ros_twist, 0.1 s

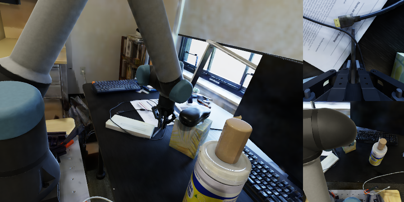R 500 180 25, -1 1 -100, 53 -85 -1, 8. Camera 85 -367 448, 48 77 -41, 87 -46 14

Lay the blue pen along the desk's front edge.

twist: {linear: {x: 0.000, y: 0.000, z: 0.000}, angular: {x: 0.00, y: 0.00, z: 0.00}}
gripper: {position: 0.000}
